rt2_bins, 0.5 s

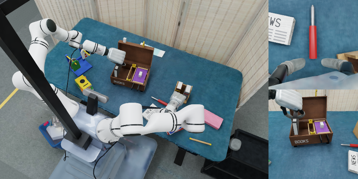R 390 -310 52, 4 33 -94, 99 -12 0, 30, tips -2 94 123, -15 120 150, -15 87 76, -34 79 72, -51 80 66. L 459 86 163, 16 3 -99, 14 -99 0, 21, tips 1 94 121, 21 117 148, 21 87 84, 37 78 73, 54 80 67. Camera -237 -341 1155, 48 22 -85, 42 -91 1

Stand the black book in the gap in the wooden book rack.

0 132 132 182 157 155 96 136 127 125 132 128 132 129 128 128 128 128 128 128 128 128 128 127 120 146 111 142 167 255 128 128 128 128 128 128 128 128 128 128 128 128 128 128 128
